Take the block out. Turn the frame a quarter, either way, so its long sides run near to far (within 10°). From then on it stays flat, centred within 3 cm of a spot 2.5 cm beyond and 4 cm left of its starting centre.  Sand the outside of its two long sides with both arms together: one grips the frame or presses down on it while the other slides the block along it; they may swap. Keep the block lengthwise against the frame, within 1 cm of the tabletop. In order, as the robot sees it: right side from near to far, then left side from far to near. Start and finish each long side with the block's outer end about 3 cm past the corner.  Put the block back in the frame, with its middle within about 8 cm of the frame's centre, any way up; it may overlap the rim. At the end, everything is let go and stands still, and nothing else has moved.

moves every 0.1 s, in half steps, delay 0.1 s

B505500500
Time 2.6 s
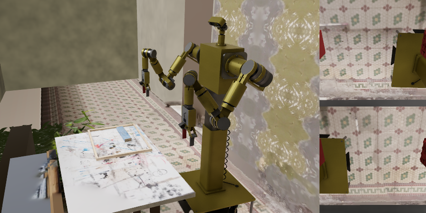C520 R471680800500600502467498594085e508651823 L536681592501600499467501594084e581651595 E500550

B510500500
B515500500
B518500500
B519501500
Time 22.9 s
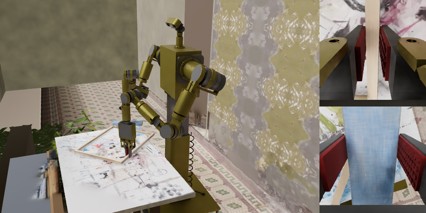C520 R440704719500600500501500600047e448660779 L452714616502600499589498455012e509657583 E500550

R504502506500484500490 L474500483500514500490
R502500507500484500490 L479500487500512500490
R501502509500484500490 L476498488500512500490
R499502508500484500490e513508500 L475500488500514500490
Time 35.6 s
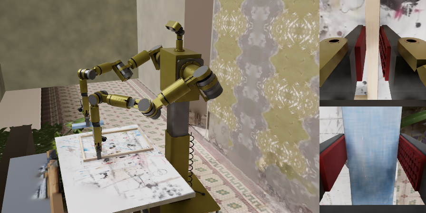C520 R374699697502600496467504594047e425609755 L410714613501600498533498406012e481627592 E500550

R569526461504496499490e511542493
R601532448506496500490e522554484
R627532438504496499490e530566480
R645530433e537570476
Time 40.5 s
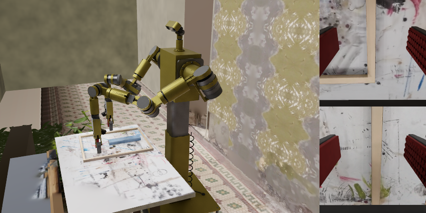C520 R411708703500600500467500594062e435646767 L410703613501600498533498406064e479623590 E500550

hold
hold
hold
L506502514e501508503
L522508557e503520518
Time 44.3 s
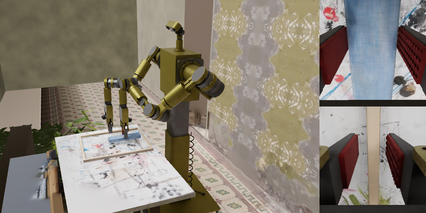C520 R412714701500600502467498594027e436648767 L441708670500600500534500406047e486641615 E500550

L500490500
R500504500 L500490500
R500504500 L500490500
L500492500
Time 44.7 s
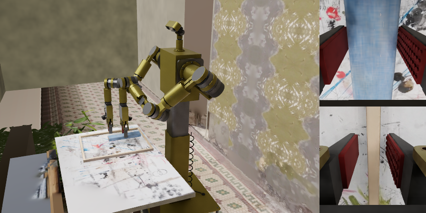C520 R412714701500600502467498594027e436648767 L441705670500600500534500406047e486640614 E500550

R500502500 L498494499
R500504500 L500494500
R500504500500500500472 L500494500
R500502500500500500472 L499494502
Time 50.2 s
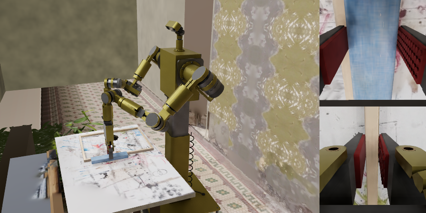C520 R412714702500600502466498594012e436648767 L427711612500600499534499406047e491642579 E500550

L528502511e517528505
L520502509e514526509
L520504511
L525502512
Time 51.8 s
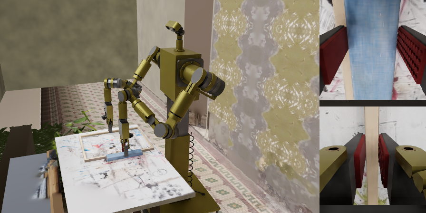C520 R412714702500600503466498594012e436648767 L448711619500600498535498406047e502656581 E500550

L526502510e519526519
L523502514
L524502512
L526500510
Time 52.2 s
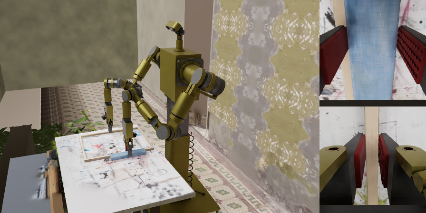C520 R412714702500600503466498594012e436648767 L453711621500600498535498406047e506660584 E500550

L528500511
L527502513e519522519
L528502511e520524523
L527502513
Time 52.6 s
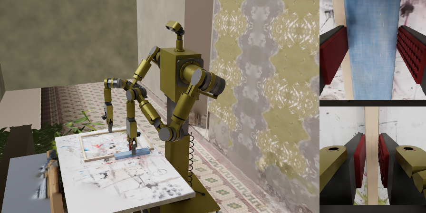C520 R412714702500600502466498594012e436648767 L458711623500600498535498406047e508663586 E500550

L525502512
L522502509
L524502510
L526502510e520520523
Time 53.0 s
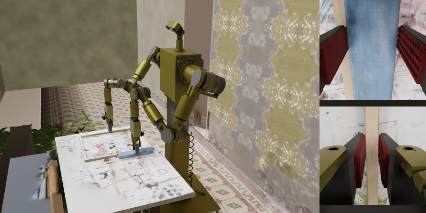C520 R412714702500600502466498594012e436648767 L464711625500600498535498406047e512666589 E500550

L528502511e521522526
L529502515
L527500513
L526500510
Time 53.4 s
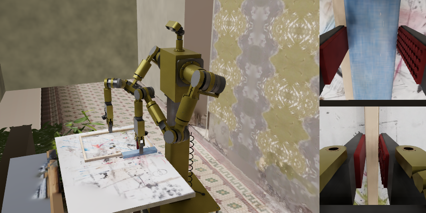C520 R412714702500600502466498594012e436648767 L469711627500600498535498406047e515669592 E500550

L528502511
L522502511e519516521
L513498498e514512515
L510492488
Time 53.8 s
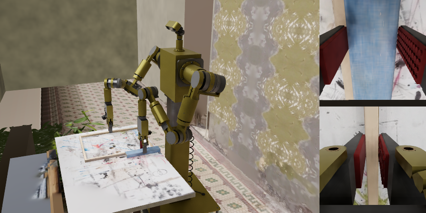C520 R412714702500600502466498594012e436648767 L474711629500600498535498406047e518671594 E500550

L506494487
L502486494
L501476498
L500472500
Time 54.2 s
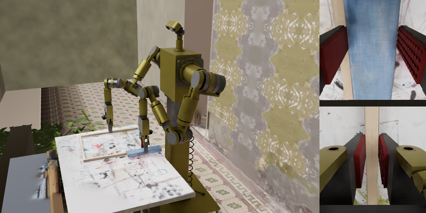C520 R412714701500600502467498594012e436648767 L476708627501600499533499406047e518672597 E500550

L499472502
L501474504
L501474504
L501476503
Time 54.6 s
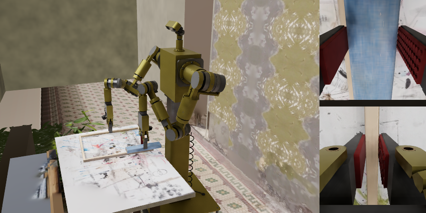C520 R412714701500600502467498594012e436648767 L475702627500600499533499405047e517672608 E500550

L501486503
L501498503
L500502500
hold
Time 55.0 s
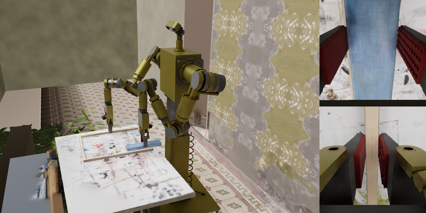C520 R412714701500600502467498594012e436648767 L475700627500600499533499406047e517671613 E500550

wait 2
L492500506e494498500
L468498521499504502490e480490498
L439498539498508506490e463478492
L419500556498510506490e449468490
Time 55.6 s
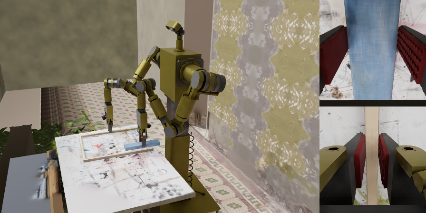C520 R412714701500600502467498594012e436648767 L471700630499600499531499405047e514669613 E500550

L412502566499510504490e437456488
L412506571499508504490e431446486
L417510570497506501490e431438486
L424514560499500497490e432432489
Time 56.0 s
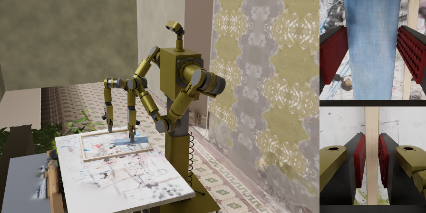C520 R412714701500600502467498594012e436648767 L451702647497600499525500403047e500658610 E500550

L432514548499494496490e438432491
L442514536499490496490e448434492
L451512522499490497490e458444493
L463508511501490498490e470456495
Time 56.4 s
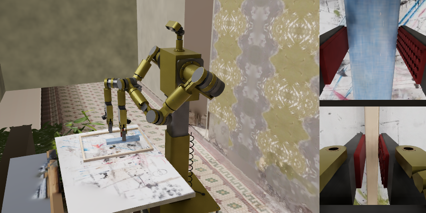C520 R412714701500600502467498594012e436648767 L439705655500600499530499405047e490647609 E500550

L477502505501492498490e482474496
L491500501e494490500
hold
hold
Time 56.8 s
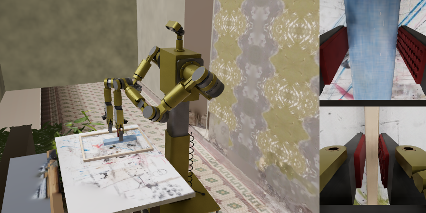C520 R412714701500600502467498594012e436648767 L435705657501600499534499406047e486642608 E500550

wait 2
R499500502500500500538 L500514500
R499502502500500500538 L503526499
R500502500500500500534 L503530497
R500500500500500500515 L503530497
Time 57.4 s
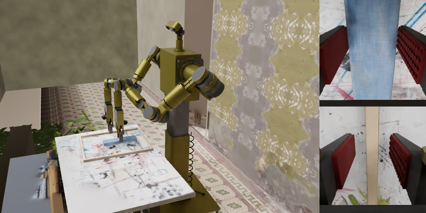C520 R412714701500600502467498594041e436648767 L435708657500600500534500406047e487643608 E500550

L501520498
L501514498
L501514498
L503510499500500500517
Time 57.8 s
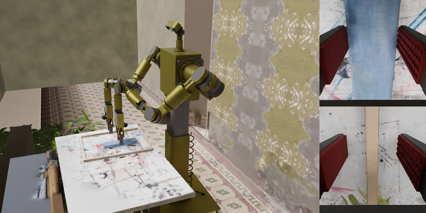C520 R412714701500600502467498594048e436648767 L435712657500600500534500406047e488644608 E500550

L502504501500500500517
L500502500500500500516
L500500500500502500508
hold
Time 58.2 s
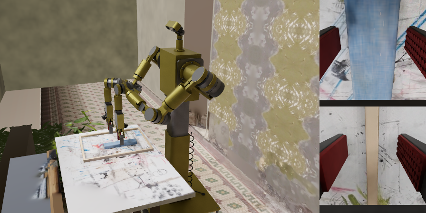C520 R412714701500600502467498594048e436648767 L436713657500600500534500406062e488645607 E500550

hold
hold
R500490500500500500534 L500490500500500500520
R502478501500500500534 L500478500500500500520
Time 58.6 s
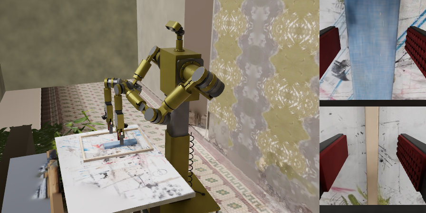C520 R412713701500600502467498594056e436647767 L436713657501600500533500406067e488644607 E500550

R500472500500500500526 L500472500500500500515
R500472500500500500508 L498470499500500500505
R499472497 L497472501
R499472497 L499472502
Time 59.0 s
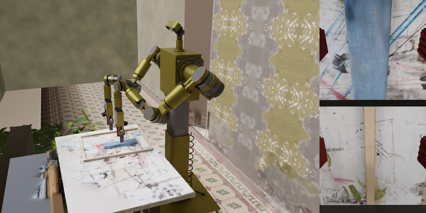C520 R412707702500600502467498594082e435645766 L436707656501600499534499406081e487642608 E500550

R500472500 L500472500
R500472500 L498472499
R501472498 L498472499
R501472498 L497472501
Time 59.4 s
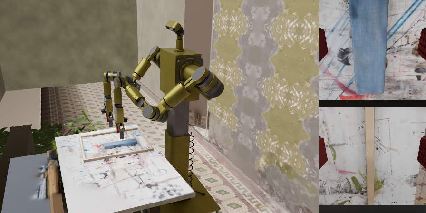C520 R412702702500600502467498594082e434643765 L436702656501600499534499406081e486640608 E500550

R498472499 L499472502
R498476499 L500474500
R501488498 L500486500e492488491
Re491494508 L499498502e495492490
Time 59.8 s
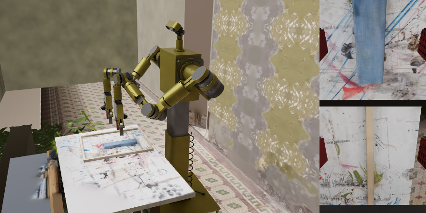C520 R412697702500600502467498594082e433641764 L436696657501600500533499406081e484638608 E500550

Re491494508
hold
hold
hold
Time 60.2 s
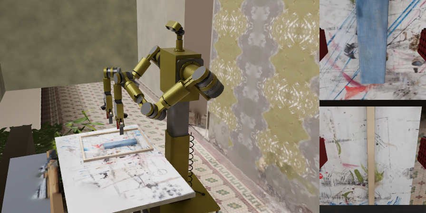C520 R412696701500600502467498594082e432640764 L436696657501600500533500406081e484637608 E500550

hold
hold
hold
hold
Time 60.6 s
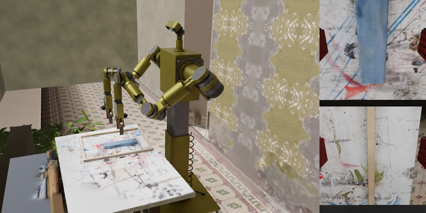C520 R412696701500600502467498594082e432640764 L436696657501600500533500406081e484637608 E500550

hold
hold
hold
hold
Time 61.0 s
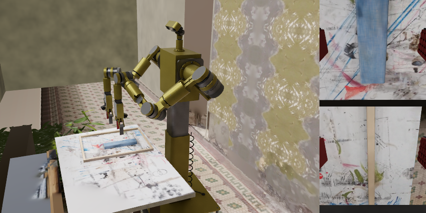C520 R412696701500600502467498594082e432640764 L436696657501600500533500406081e484637608 E500550

hold
hold
hold
hold
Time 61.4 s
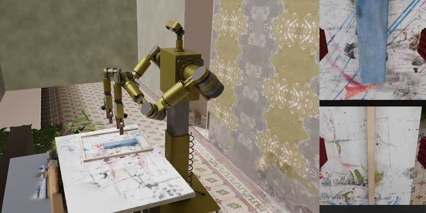C520 R412696701500600502467498594082e432640764 L436696657501600500533500406081e484637608 E500550

done
